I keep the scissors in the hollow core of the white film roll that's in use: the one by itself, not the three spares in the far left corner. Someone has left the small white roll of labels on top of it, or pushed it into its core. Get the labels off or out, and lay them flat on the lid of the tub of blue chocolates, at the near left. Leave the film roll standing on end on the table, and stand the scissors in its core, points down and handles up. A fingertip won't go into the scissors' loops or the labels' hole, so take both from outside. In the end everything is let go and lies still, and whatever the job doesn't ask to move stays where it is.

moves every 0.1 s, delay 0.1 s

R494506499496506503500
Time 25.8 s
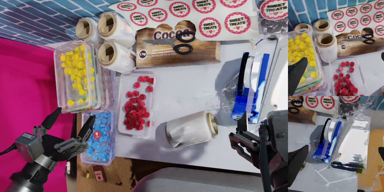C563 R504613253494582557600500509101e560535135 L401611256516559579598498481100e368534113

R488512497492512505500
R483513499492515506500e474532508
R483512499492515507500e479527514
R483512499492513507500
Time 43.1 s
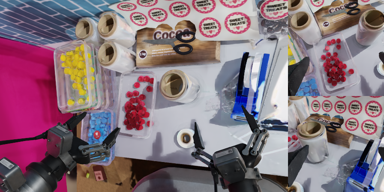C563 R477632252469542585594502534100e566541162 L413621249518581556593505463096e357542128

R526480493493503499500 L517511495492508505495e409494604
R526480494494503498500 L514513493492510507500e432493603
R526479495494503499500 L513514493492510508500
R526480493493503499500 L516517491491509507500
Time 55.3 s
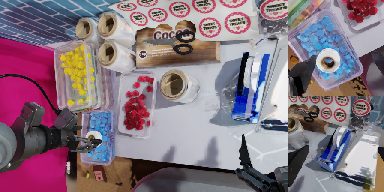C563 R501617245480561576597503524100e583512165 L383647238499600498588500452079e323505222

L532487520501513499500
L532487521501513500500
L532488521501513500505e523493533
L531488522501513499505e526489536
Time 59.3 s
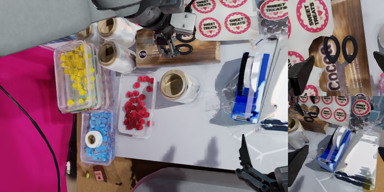C563 R501617245480561576597503524100e583512165 L451654302499600501482500402083e401514261

hold
L500509500
L499518501
L500524499499500500500
L501524500
L503519499
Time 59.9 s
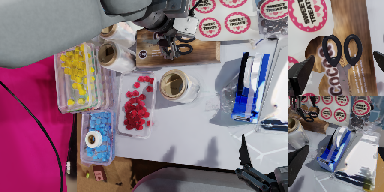C563 R501617245480561576597503524100e583512165 L449661303497600501479501402083e401523257

L503515498499498498500
L503507499499499498460
L504502498499498498460
L501500500500499500460
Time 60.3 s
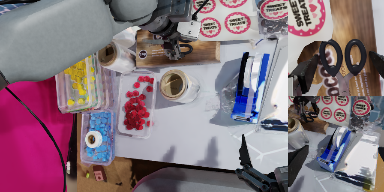C563 R501617245480561576597503524100e583512165 L450666303499600501480500402067e401533252

L500502497499500500460
L500501497499500500460
L500501497499500500460
L496497494
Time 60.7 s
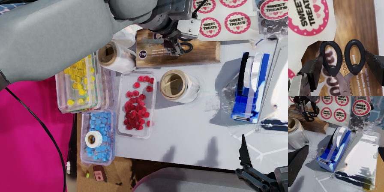C563 R501617245480561576597503524100e583512165 L450665304499600500480500402060e400533252

L493492491
L495482495
L500472502
L503471505
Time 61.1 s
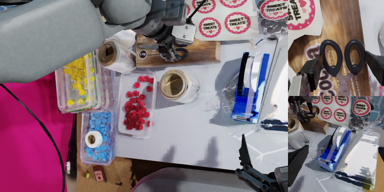C563 R501617245480561576597503524100e583512165 L448662299498600499481498402060e393531253

L502474504
L502484504
L502492505
L501497504
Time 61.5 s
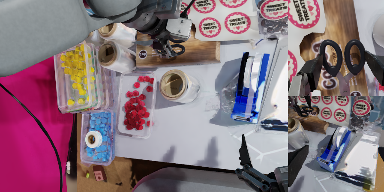C563 R501617245480561576597503524100e583512165 L448655300499600499480499402060e388526256

L501497505
L500497505
L500497505
L500498505
L500499503
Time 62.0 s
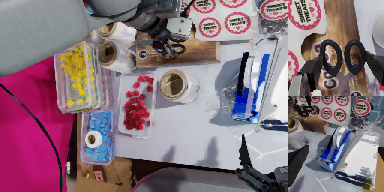C563 R501617245480561576597503524100e583512165 L448654300499600499480499402060e388526256

L500499502
hold
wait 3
L500485500
L500470500
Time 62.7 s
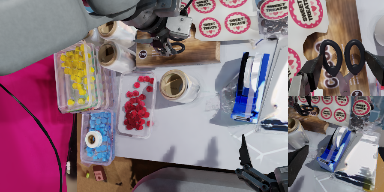C563 R501617245480561576597503524100e583512165 L448653300499600499480499402060e387525256

L502457498502497494490
L504453493503495488490
L504461487504494485490
L507468485504494483490
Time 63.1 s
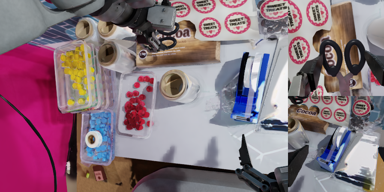C563 R501617245480561576597503524100e583512165 L447637300509600504487505401060e372518255

L507475481503494483490
L505477483504493483490
L506478483504493482490
L505480483503493483490
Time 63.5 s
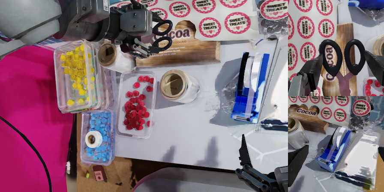C563 R501617245480561576597503524100e583512165 L449626296532594512499513401060e351519245

L504481483503492483490
L504481483503492483490
L502483483503493483490
L503484484504493483490
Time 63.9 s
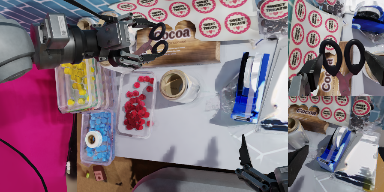C563 R501617245480561576597503524100e583512165 L450618291553582522514517403060e337522231

L502486484503492484490
L502487483503492484490
L502487484503493484490
L501490483503493484490
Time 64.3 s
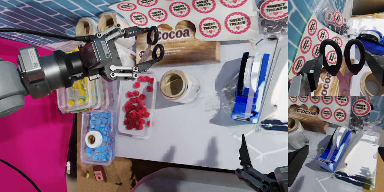C563 R501617245480561576597503524100e583512165 L451610286568565534529518406060e329523219

L501491485503492484490
L500494484502492484490
L501495485503492484490
L499498486503492484490
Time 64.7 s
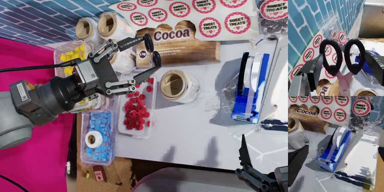C563 R501617245480561576597503524100e583512165 L452605281577544545543515411060e325525210

L499502489501496491490e501511485
L499504490500496493490e503512487
L501496494502494490490
L501500491502495490490
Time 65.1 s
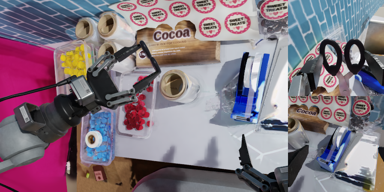C563 R501617245480561576597503524100e583512165 L452603278580530553552510415060e326530204

L500503493501498495490
L499503495500497495490
L500498495502496492490
L502500490502496491490
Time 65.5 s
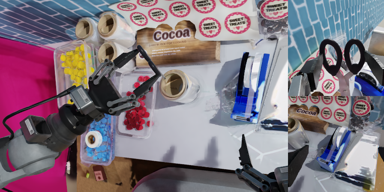C563 R501617245480561576597503524100e583512165 L452602276580519557557506418060e327533202

L500502492501496493490
L500503496499498497490e503508489
Le501504492
hold
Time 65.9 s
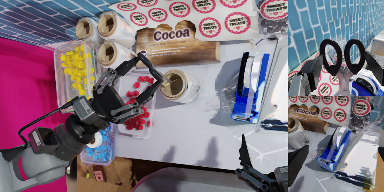C563 R501617245480561576597503524100e583512165 L452602273579513560560503420060e329537199

hold
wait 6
L497513500501500499490
L494527500502499498490
L493540499
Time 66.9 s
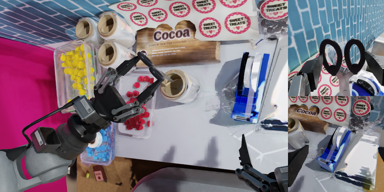C563 R501617245480561576597503524100e583512165 L452604274579510561561502421060e331540198

L493543497e518523487
L494539497e518522484
L492537499
L493534499
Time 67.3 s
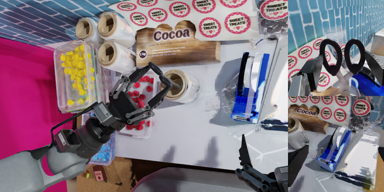C563 R501617245480561576597503524100e583512165 L450619272579510561561502421060e338548193

L495530499
L494525499
L493515501
L493512502
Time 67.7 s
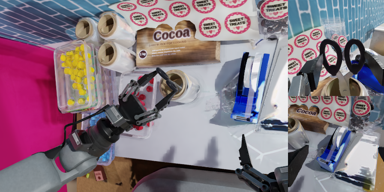C563 R501617245480561576597503524100e583512165 L450629271579510561561502421060e346555187

L496511501
L496512501
L495511501
L495509501
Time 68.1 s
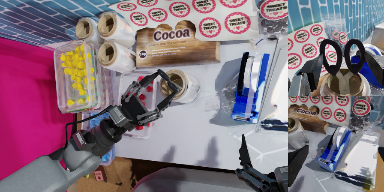C563 R501617245480561576597503524100e583512165 L449633271579510561561502421060e352559180

L496509500
L497509500
L496508501
L496505501
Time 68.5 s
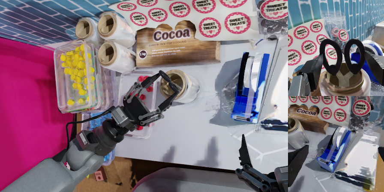C563 R501617245480561576597503524100e583512165 L449636271579510561561502421060e357562175

L497503501
hold
hold
hold
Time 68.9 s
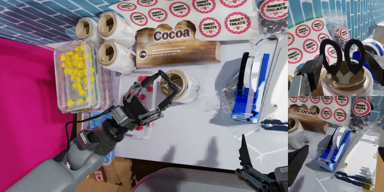C563 R501617245480561576597503524100e583512165 L448637272578510562562502421060e359563174

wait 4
L500500500500500500532
L500500500500500500532
L500500500500500500528
L500500500500500500511
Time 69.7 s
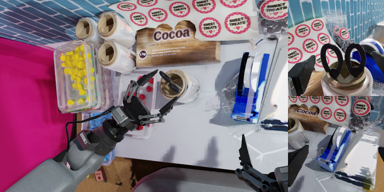C563 R501617245480561576597503524100e583512165 L448637272578510561562503421085e359563174

hold
hold
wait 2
L493495494
L487489489
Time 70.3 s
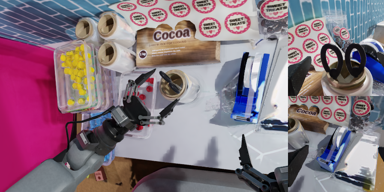C563 R501617245480561576597503524100e583512165 L448636271578510561561503421091e358563173

L482481487498500503500
L482473488497500504500
L488462489495500506500e468473469
L492459491493500508500e468469470
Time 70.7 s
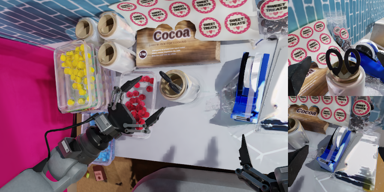C563 R501617245480561576597503524100e583512165 L441630266577518561561502421091e347555166

L495458495496500506500
L496465497497500505500
L499481497498500502500
L501491499
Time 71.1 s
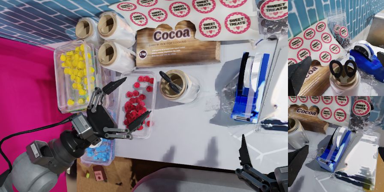C563 R501617245480561576597503524100e583512165 L438617264575530559561502421091e337546159

hold
hold
hold
hold
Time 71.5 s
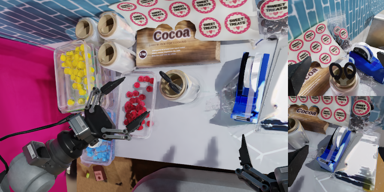C563 R501617245480561576597503524100e583512165 L438616264575530559561502421091e336545159

hold
hold
hold
hold
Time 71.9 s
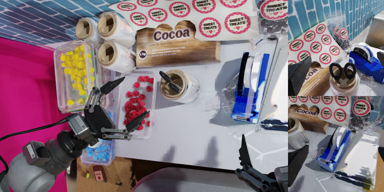C563 R501617245480561576597503524100e583512165 L438616264575530559561502421091e336545159

hold
hold
hold
hold
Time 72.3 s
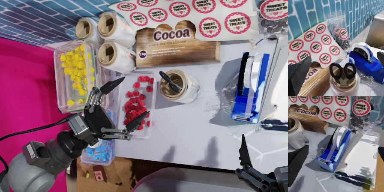C563 R501617245480561576597503524100e583512165 L438616264575530559561502421091e336545159

done
